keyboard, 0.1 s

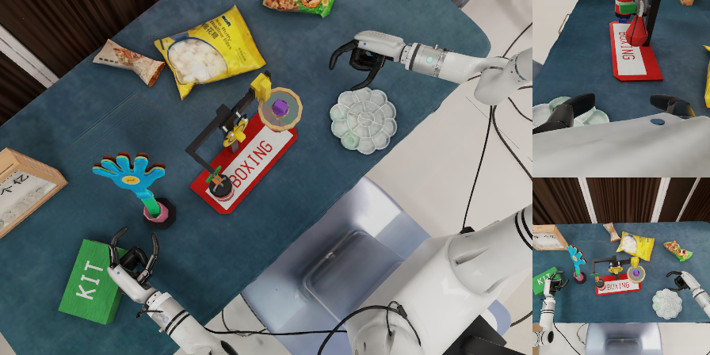R 185 929 411, -66 48 -58, -69 -7 72, 61, tips -1 90 130, -12 143 148, -18 69 92, -34 75 80, -51 77 69. L -260 926 56, 19 -16 97, -98 8 21, 54, tips 0 90 127, 16 137 147, 20 69 88, 37 74 78, 53 77 69. Camera 1052, 1 98 19, 100 -1 0

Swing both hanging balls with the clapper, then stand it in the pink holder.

R> z4 L> a1 s2 z8
